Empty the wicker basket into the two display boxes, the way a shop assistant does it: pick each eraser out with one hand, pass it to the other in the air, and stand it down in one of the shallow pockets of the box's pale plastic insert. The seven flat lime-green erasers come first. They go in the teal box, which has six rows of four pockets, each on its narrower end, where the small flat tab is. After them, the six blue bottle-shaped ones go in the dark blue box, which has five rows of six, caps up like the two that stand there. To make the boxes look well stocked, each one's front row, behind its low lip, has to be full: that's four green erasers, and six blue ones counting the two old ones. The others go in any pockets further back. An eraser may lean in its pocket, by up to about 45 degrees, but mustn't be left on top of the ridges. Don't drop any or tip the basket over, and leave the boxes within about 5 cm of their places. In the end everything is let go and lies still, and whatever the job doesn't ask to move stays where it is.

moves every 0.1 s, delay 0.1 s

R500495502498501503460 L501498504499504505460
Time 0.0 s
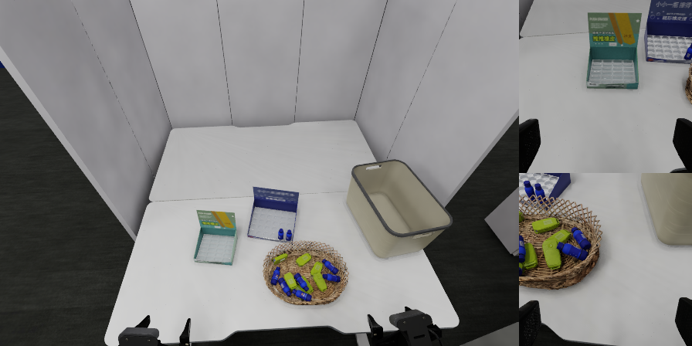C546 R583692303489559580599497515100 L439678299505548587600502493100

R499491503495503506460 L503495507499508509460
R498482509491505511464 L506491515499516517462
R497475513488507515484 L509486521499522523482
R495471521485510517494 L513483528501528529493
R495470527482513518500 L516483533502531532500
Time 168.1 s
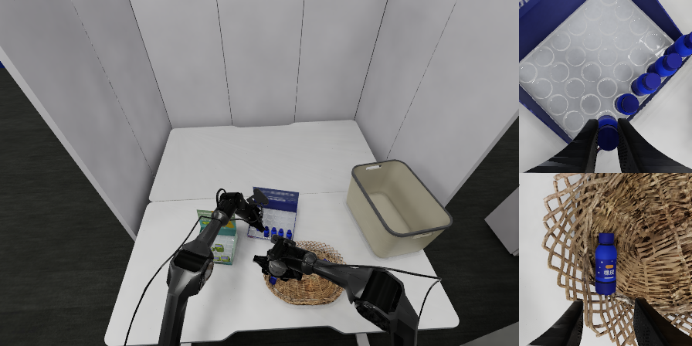C546 R510720344494598518593512464038 L496719398535590525556501417015

R502503503
R502503503
R501511505501501500495 L500506499499500500490
R500520508501501500495 L500514497499500501490
R500530510 L500520497
R501537512 L501524498
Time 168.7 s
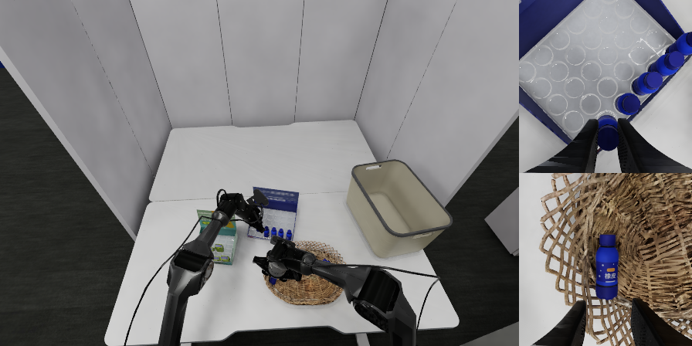C546 R509724344494598518593513464034 L496721398535591524556501417015

R502534511 L502519499
R501530510 L502513499
R501522509 L502508499
R501517508 L501505499
R502511506 L501505498
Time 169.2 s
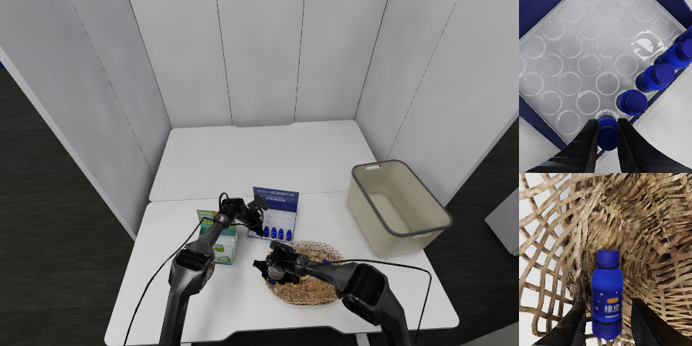C546 R509735347494598518592512464034 L496728398534591524556501417015

R503508505 L501505498
R503506505 L501507499
R503505505 L501508499
R503504504 L501508499
R503503504 L501508499
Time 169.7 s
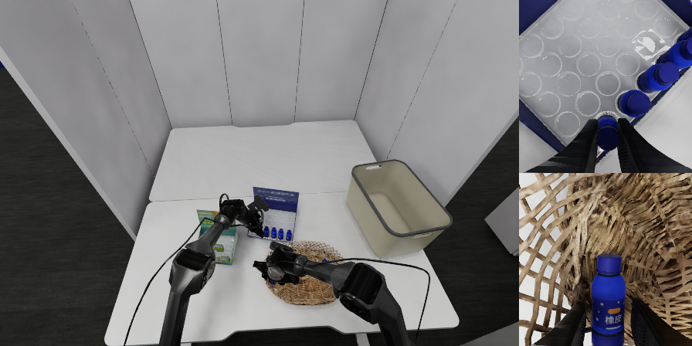C546 R509737347494598518592513464034 L496730398534591524556501417015

R503502504 L501506499
R503502504 L501504499
R503502504 L501504499
R503502504 L501504498
R503502504 L501503498
R502502503 L501503498
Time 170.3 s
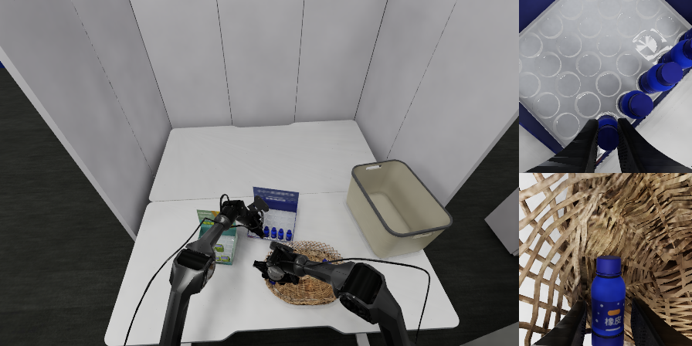C546 R509738347494598518592513464034 L496730398534591524556501417015

R502502502 L501504498
L501504498
L501504498
L501504498
L501504498
L501503498
L501503498
L500503498
L500503498
R500500500500500500466 L501503498499500500514
R500500500500500500466 L501503498499500500513
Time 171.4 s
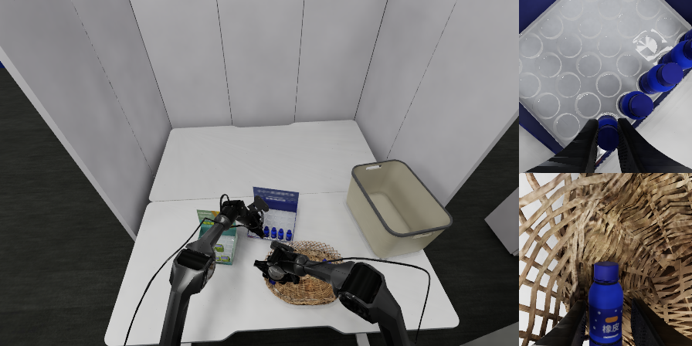C546 R510738348494598519592512464028 L496730398534591525556501417016

R500500500500500500478 L500503498499500500510
R500500500500500500478
R500500500500500500478
L500498500
R501489499 L500487500
R503478498 L500477500
R505457497 L500458499
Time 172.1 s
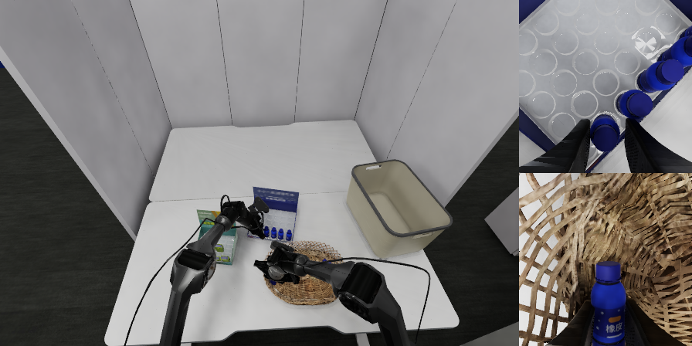C546 R510737348494598519592512464022 L496732398534591524556500417027

R506439497 L499441499500500499500
R501435499502487505490 L496432483493493491500
R498440499503473510490 L492432467485488484500
R494455499507461514490 L489444454477482477500
R492468498510456515490 L487455449473479474500
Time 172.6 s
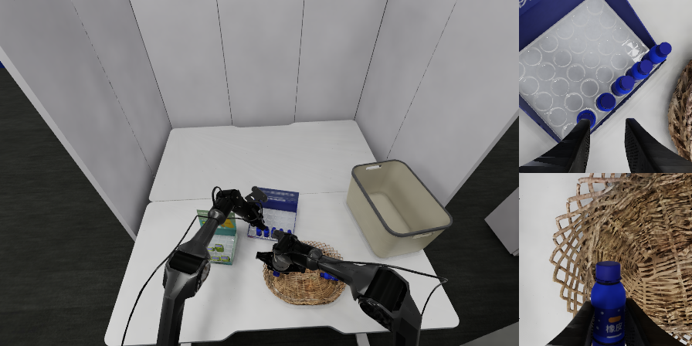C546 R512717348487597520596517479022 L497711392543588519560488421027

R489476498515455514490 L487465447470478473500
R488477500519456513490 L489469447470478473500
R488475501525458512490 L490472449469478474522
R488474502529459511490 L491474450469479474522
R489476502529465508490 L493480457472481477511
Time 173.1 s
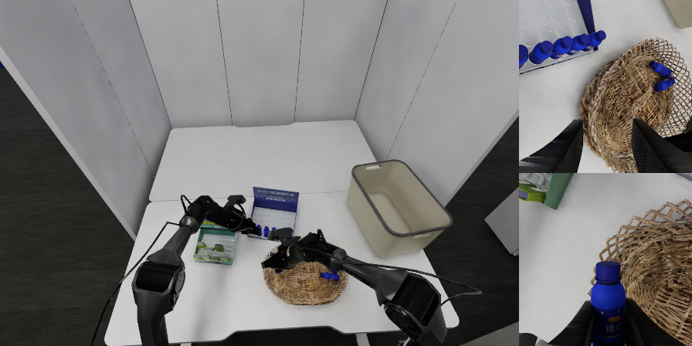C546 R510710348458588521586531541022 L492698373568573506568440458042

R490477503528470506490 L495485462475483480500
R492485503522479504490 L503492471482489485500
R494492503517485503490 L509497477487494489500
R496498503510492503490 L511499486493499493500
R497501502506497503490 L510499490497501496500
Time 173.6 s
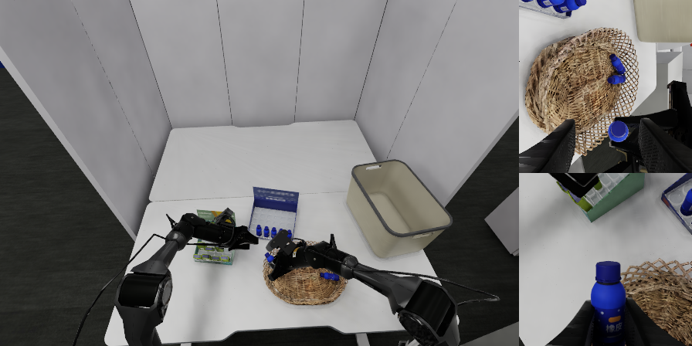C546 R507707349445578528563518576022 L491697361582557503558419491048

R497498502503499502490 L507497494
R497496502 L504498496
R497495502 L501497498
R497495502 L501497498
R497495502 L501497498
R497495502 L501497498
R497495502 L501497498
R497495502 L501497498
R497495502 L501498498
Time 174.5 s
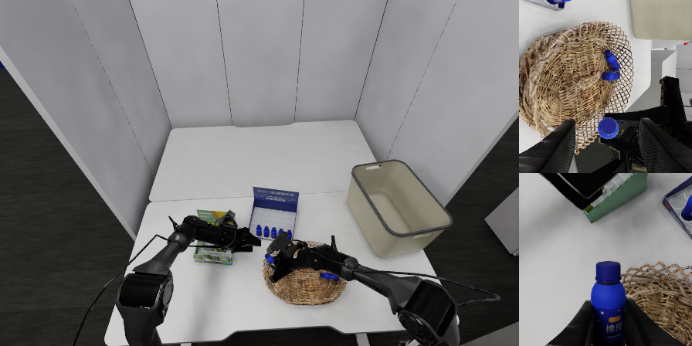C546 R507708349443577529561516577022 L493697360583556502556417493048

R497495502 L500498498
R497495502 L500498498
R497496501 L500498498
R498496501 L500498498
R498496501 L500498498
R498496501 L500498499
R498496501 L500498499
R498496501 L500498499
R498496501 L500498499
R498496501 L500498499
R498497501 L500498499
R498498500 L500498499
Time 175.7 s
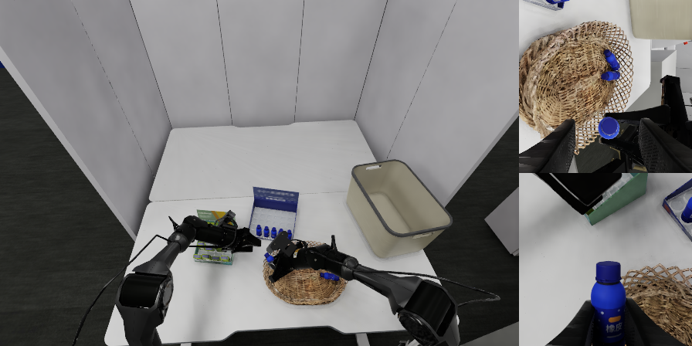C546 R507707349443577529561516577022 L493697360583556502556417492048

R499498500
hold
hold
hold
hold
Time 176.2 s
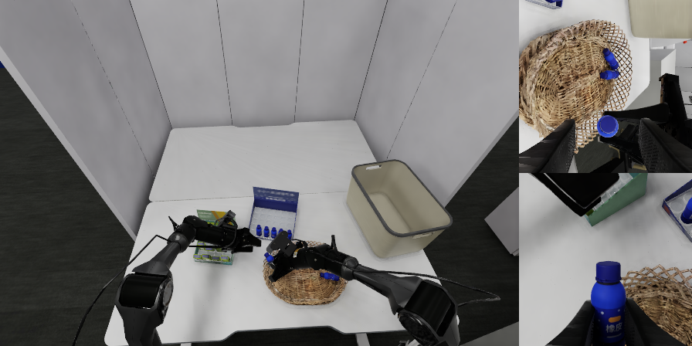C546 R507707349443577529561516577022 L493697359583555501555417492048

hold
L508504497501500501500
L515508493502500502500
L520513491502500502500
L521516492502499502500
L517515495502498502500
L513513497
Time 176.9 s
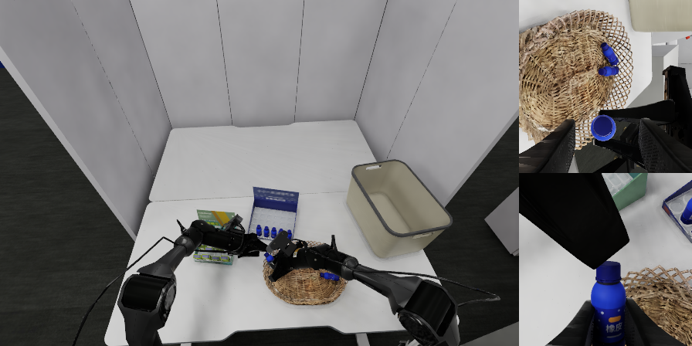C546 R507707349443576529561516577022 L499699356583556501556418490048

L508509500
L505507501
L502506501
L501506501
L500506501
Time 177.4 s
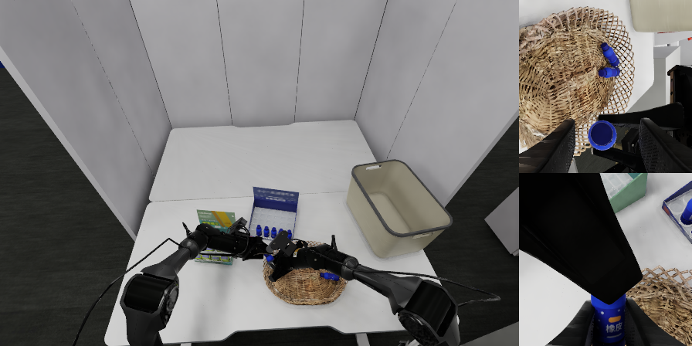C546 R507707349443576529561516577022 L502701355582556502556418489048

L500505502
L500505502
L500505502
L500505501
L500505502
L500504501
L500504501
L500504501
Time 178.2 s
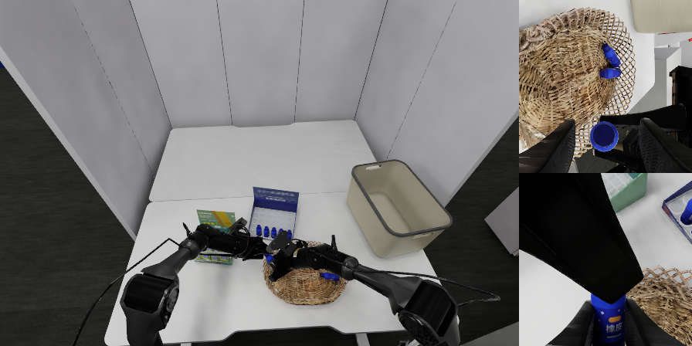C546 R507707349443576529561516577022 L502701355582557503557418489048

L500504501
L500504501
L500504501
L500503500
L500503500
L500502500
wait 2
L500501500499500500460
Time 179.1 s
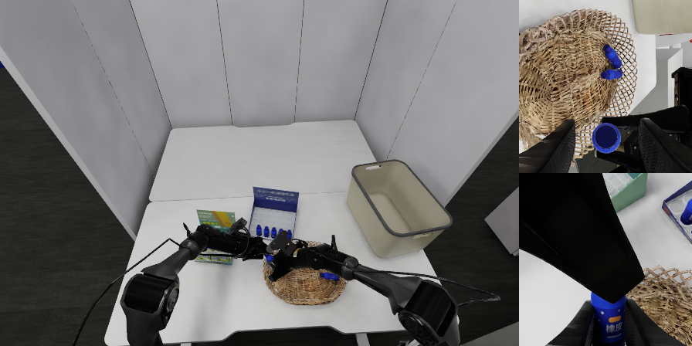C546 R507707349443576529561516577022 L502702355582557503557419489048

L500502500499500500460
L500501500499500500466
L501501499499500500485
L501501499499500500487
L501501500499500500487
